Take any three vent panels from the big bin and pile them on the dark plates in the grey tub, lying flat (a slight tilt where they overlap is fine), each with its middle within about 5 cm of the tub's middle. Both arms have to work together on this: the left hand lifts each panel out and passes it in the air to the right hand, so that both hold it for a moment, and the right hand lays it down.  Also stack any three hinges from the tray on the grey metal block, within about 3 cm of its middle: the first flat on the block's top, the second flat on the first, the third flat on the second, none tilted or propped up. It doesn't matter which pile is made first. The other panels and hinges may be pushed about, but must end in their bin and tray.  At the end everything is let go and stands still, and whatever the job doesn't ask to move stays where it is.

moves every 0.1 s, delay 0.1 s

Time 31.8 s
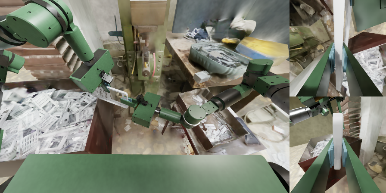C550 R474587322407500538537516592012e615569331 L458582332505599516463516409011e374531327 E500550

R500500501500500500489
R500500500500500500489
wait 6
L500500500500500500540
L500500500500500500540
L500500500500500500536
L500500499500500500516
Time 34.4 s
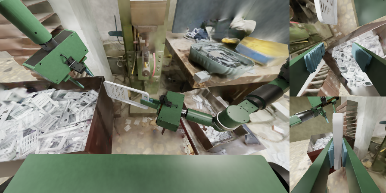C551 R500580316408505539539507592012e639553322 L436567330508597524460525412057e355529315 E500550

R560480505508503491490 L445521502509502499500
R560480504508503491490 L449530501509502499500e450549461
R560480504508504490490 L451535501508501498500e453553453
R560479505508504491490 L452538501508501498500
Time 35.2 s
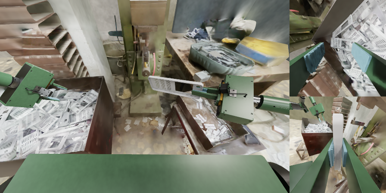C551 R550566318415522548543476587012e681516254 L395591332515587547454548426057e316562269 E500550

R557478516511503488490 L457541500506501499500
R557480521512504487490 L463543502505500499500
R554483528512504486490 L474544505504500499500
R551486532511504486490e488483478 L483544507
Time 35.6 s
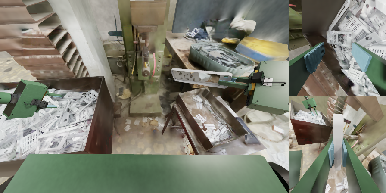C551 R573559325422529556541456580012e681511224 L380608334518581556454557432057e310561235 E500550

R548489538512505485490e488479494 L492541508501500500500
R544490542511505485490 L498538510
R542492544512504484490 L502537510
R542493545512504484490 L504537510
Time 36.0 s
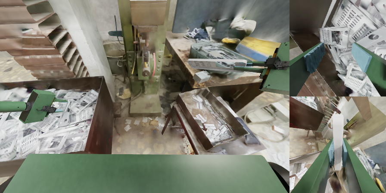C551 R593554341433534566533434568012e677504221 L376624338518580557454558433057e310559232 E500550

R541494545511504485490 L504530509
R541493545511504485490 L504524507
R541494545512504484490 L503516505
R541493545512505484490 L502511503
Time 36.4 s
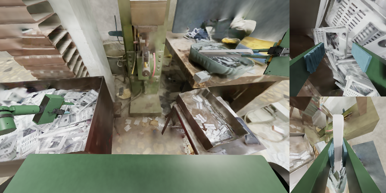C551 R611551360446536576519417553012e676501229 L378636341518580557454558433057e310562238 E500550

R541494545511505485490e496493524 L501505501
R540493545511504484490
R539494545511504485490
R538495545511504485490
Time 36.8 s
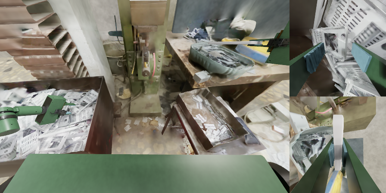C551 R626548377457533584503408538012e675499238 L378638342518580557454558433057e310563239 E500550

R521505544507503490490
R504514543504502495490
R495521532
R493523523
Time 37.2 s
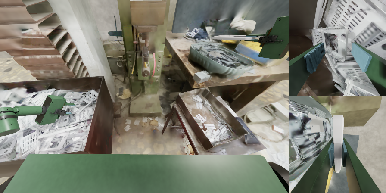C551 R635549396466529590490404527012e675501252 L378638342518580557454558433057e310563239 E500550

R495521512
R498519504
R500515501
R501511500
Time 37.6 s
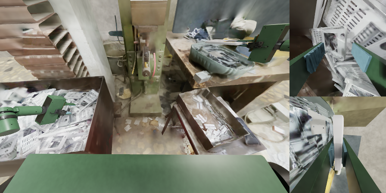C551 R633558402466529590489404527012e676505261 L378638342518580557454558433057e310563239 E500550

R501507500
R500505500
hold
hold
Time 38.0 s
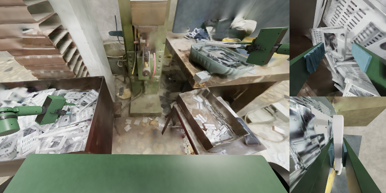C551 R634561402467529590490404527012e676507261 L378638342518580557454558433057e310563239 E500550

hold
hold
R500499500500500500540 L500501501
R500499500500500500540 L500502502
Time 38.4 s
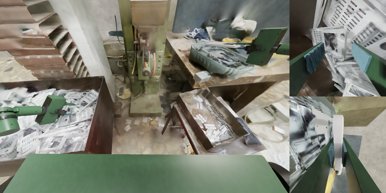C551 R633561402466529590490404527017e676507261 L378638342518580557454558433057e310563240 E500550

R500499500500500500540 L500502502
R500500500500500500540 L501502502
R500500500500500500527 L501503502500499499500
R500500500500500500510 L501503502
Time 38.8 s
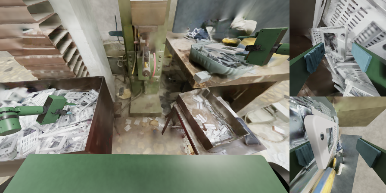C551 R633561402466529590490404527080e676507261 L378639343518580557454558433057e310564240 E500550

hold
L501501501
L501502502
L500502502
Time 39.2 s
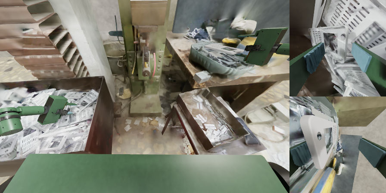C551 R633561402466529590490404527085e676507261 L378640343518580557455558433057e310564241 E500550

L500502502
L501502502
L501502501
L501502501500500499500
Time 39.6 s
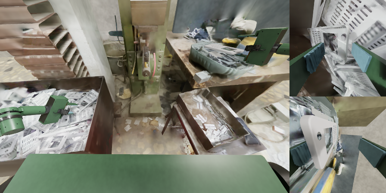C551 R633561402467529590490404527085e676507261 L379640344518580557455558433057e310565242 E500550

L500502502
L500502502
L501502502
L501502502
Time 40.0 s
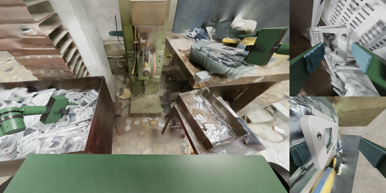C551 R633561402467529590490404527085e676507261 L379641345519580557455559433057e310565243 E500550

L501502501
L501502501
L500502502
L500502502
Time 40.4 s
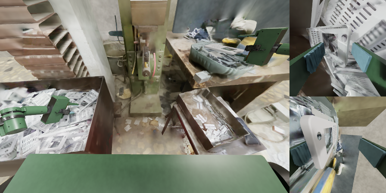C551 R633561402467529590490404527085e676507261 L379642346519580557455559433057e310566243 E500550

L501502502
L501503502
L501502501
L501501501
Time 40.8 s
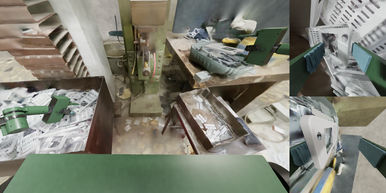C551 R633561402467529590490404527085e676507261 L379643346519580557455559433057e311567244 E500550

L501502502
L500503502
L501503502
L501502502
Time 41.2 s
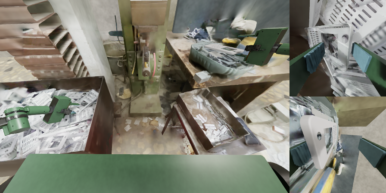C551 R633561402467529590490404527085e676507261 L379644347519580557455559433057e311567245 E500550

hold
L500501501
L500502502
L500500500
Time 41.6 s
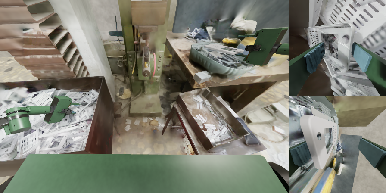C551 R633561402466529590490404527085e676507261 L380645347519580557456559432057e311568246 E500550

L500500500
hold
hold
L500500501500500500460
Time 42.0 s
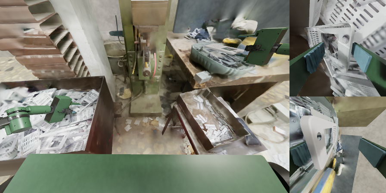C551 R633561402467529590490404527085e676507261 L380645348519579558456559433057e311568246 E500550

L501500502500500500460
L501500501500500500460
L500499500500500500470
L500499501500500500470
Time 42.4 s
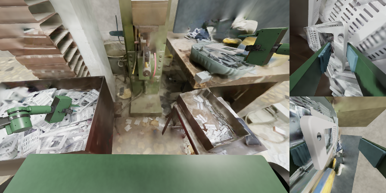C551 R633561402467529590490404527085e677508261 L380645348519580557456559432031e311568247 E500550

L500500501500500500469
R502500496 L500499501
R503500492 L501497501
R506499485 L502492502
R508499480 L503487502
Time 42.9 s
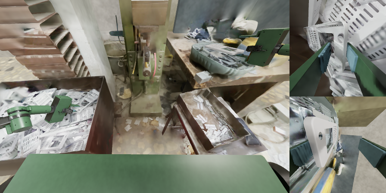C551 R634561400467529590490404527085e677508259 L380645348519580557456559432031e311568247 E500550

R510499475 L503481502
R510499473 L503477501501500501471
R502498466498499503500 L503475501501500501473
R494498459496497505500 L503475501500500500475
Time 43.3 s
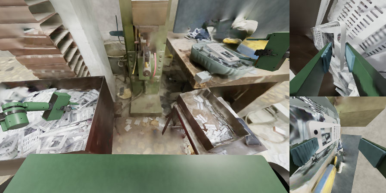C551 R638561389466529589490404527086e680509247 L382637348518580557456558432024e311568248 E500550

R478497456494494509500 L503476501500500500477
R464497455491493513500 L503476500500500500479
R458497455490492515500 L503475500500500500480
R458497455490491514500 L503474501501500500481
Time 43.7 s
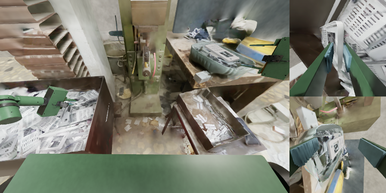C551 R627561370454533583501407538086e682511233 L383628349518580557456558432019e311567248 E500550

R459498454490491514500 L505471503501500500482
R459497454490492514500e500504478 L506469505500500500483
R458498455490492515500e499503481 L509466510500501500485
R457499456490492515500 L511464512500501500486
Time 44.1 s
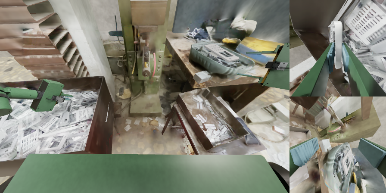C551 R609561351437533570515416553086e683514224 L385616350518580557456558432014e311566252 E500550

R455502459489491515500 L512462512500500499487
R452505462489491515500 L512461512500500499489
R448511470488491516500 L509453509496501494489
R446515476488491516500 L507446506491501488489
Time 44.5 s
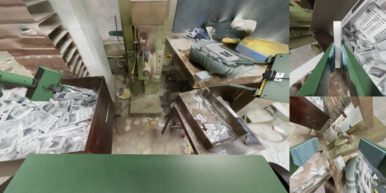C551 R590563334422528556524430568086e685520223 L389601354520581555456557431011e314565263 E500550

R445520483488491516500 L505440503488501483490
R444524489488491516500 L505438500485502481490
R450527494488492514500 L511448497484502480490
R468521497490495510500 L510473497491501488490
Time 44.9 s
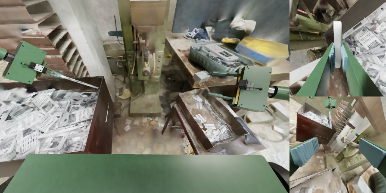C551 R566570328410517541527447580086e688531242 L391577355540583538469551420011e316560272 E500550

R464524498489494511500 L511478495491501488490
R451526499489492513500 L521482490486502483490
R444532498486492515500 L531488488484502480490
R444531497486491515500 L538503485483502479490
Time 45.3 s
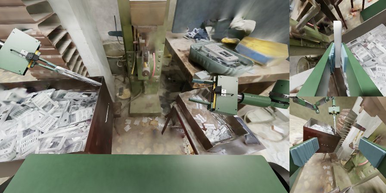C551 R548579328405505530526463589086e685543267 L398568352559578522478542412011e318559277 E500550

R444530497486491515500e467557567 L542511483483502479490
R444529498488491515500 L543517481482502480490
R443528497488491515500 L544518481482502480490e503528500
R443525497488491514500 L545519481483502479490e504531499
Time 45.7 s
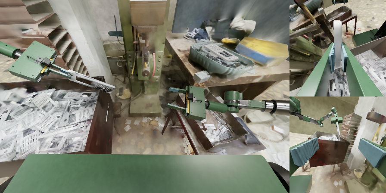C550 R525590328402488519520484597086e671567294 L415573344580559503486524404011e319565278 E500550

R444522497489492513500 L545519481483502479490
R446510499493494509500 L537516484485501483490
R449500501496497506500 L530513487488501487490
R460493502499499503500 L520509491492501491490
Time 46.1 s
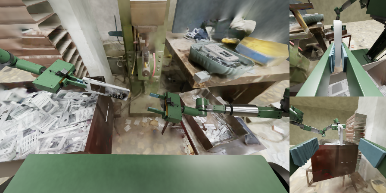C550 R503597328404475512512499599086e652586308 L432580337593535490488505401011e321576277 E500550

R469493501e474506515 L514506494494501494490
R480493501e482500512 L507502497497500497490
R486495501 L502500499
R493498500 Le502506500
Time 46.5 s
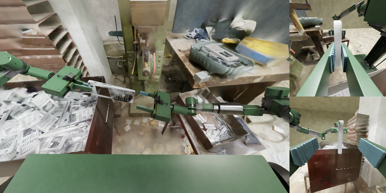C550 R492595328404474511512500599086e642591314 L437582335595527487487499401011e322580278 E500550

R498499500 Le502506500
hold
hold
hold
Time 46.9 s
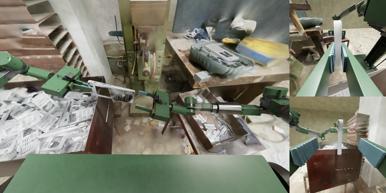C550 R491595329404474511512500599086e641591314 L437582335595527487487499401011e322581278 E500550

hold
hold
hold
hold
R494499501500500500469
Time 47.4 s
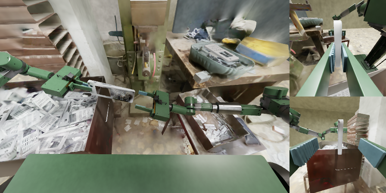C550 R491595329404474511512500599086e640591314 L437582335595527487487500401011e322581278 E500550

R489497502500500500469
R481495504500500500483
R475494505500500500495
R479494503
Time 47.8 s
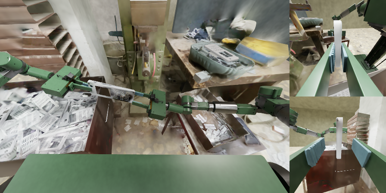C550 R485593330404474512512500599057e636592316 L437582335595527487487500401011e322581278 E500550

R484495502
R492497501
R498499500
hold
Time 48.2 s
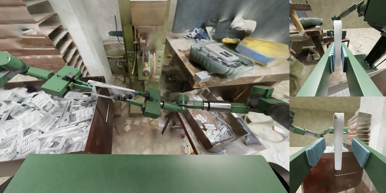C550 R479592331404474511512500599055e631594318 L437582335595527487487500401011e322581278 E500550

hold
R500500500500500500460
R500500500500500500460
R500499500500500500460
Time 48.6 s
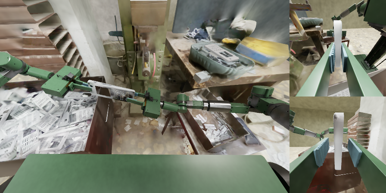C550 R479592331404474511512500599031e631594318 L437582335595527487487500401011e322581278 E500550

R500499500500500500479
R500500500500500500490
R500500500500500500490
R500499500500500500490
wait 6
L500500500500500500539
L500500500500500500539
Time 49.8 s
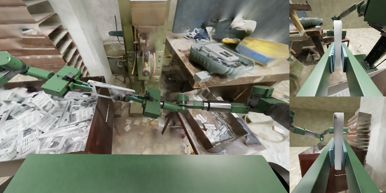C550 R479592331404474511512500599011e631594318 L437582335595527487487500401016e322581278 E500550

L500500500500500500528
L500500500500500500508
hold
hold
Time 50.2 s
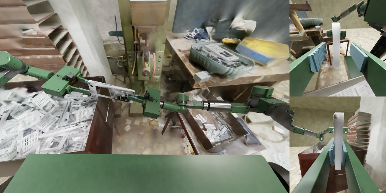C550 R479592331404474512512500599011e631594318 L437582335595527487487500401050e322581277 E500550

hold
L495498501
L490497501
R509500499 L481495502
R519500498 L474493504
R535499497 L463499508500504507500
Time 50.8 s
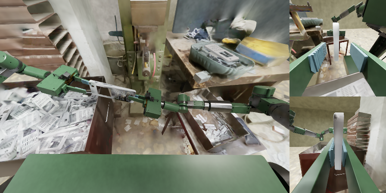C550 R482592331404474512512500599011e634592317 L432581335595527487486499401050e322580277 E500550

R546497495501501498490 L454505512500508514500e506491519
R554488495504503494490 L451510517500510520500e513487532
R558479496506505492490 L453514518499512523500
R559474496508506491490 L454515518499513524500
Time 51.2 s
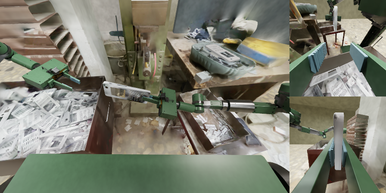C550 R501589328403479513514496599011e651581310 L412584341585547476475494403050e324576285 E500550

R558474496508506490490 L454515519500513524500
R558473496508506489490 L453515518500513524500
R558472496508507490490 L453515518499513524500
R558471496509507490490 L453515519499513525500
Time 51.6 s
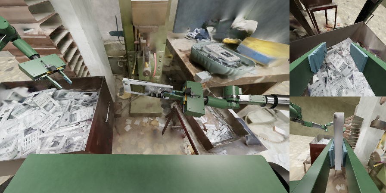C550 R525578326402491519521483596011e673557292 L392591349557573461461482410050e334566301 E500550

R558472496509507490490e530434430 L453515519499513525500
R558470496509507490490e523441422 L453514519499513525500
R558470496509506490490 L452515519499513525500e523472520
R558470502511507488490 L452515519499513524500e521474517
